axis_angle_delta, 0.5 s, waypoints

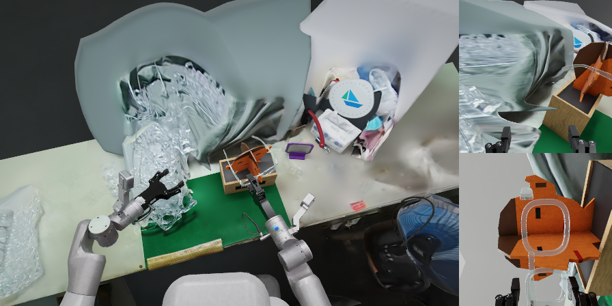R 434 -96 173, 92 40 -2, -2 -1 -100, 57. L 470 154 158, 66 -72 -19, -68 -69 24, 70. Camera 73 -12 1133, 44 -2 -90, -6 -100 -1

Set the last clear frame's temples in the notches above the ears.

right position: -2.4 -1.1 0.1; rotation: -0.76 -0.02 -0.66 0.4; gripper: 6.3
left position: 0.0 0.0 0.0; rotation: -0.22 0.97 -0.08 0.8; gripper: 7.0
